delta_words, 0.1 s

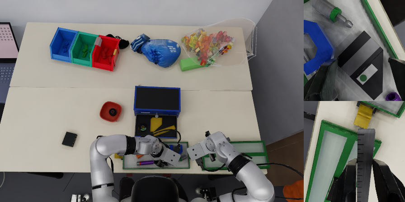R 230 911 162, 0 100 2, -38 -2 92, 16. L 77 987 133, 40 89 -20, -47 2 -88, 55. Camera 1018, 2 93 37, 100 -2 0

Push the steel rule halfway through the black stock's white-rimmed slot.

R right 0 close 16 L left 3 up 7 away 2 tipaway 0 open 1
